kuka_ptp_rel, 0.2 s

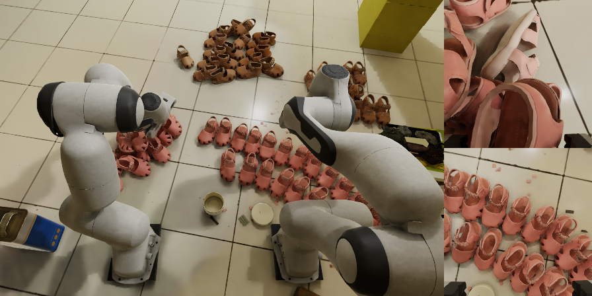R joints 1 -39 -1 -159 -1 120 44, 323 -312 322, -1 -1 -100, 3 -100 1, 78. L joints -18 21 19 -140 60 184 -78, 510 247 106, 37 5 -93, 82 -50 30, 70. Camera -182 -6 1109, 48 -1 -88, 0 -100 1

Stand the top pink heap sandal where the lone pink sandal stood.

L: PTP_REL {A1 -0.34, A2 0.12, A3 0.39, A4 0.07, A5 0.22, A6 0.22, A7 -0.30}
L: GRIP(63.9)
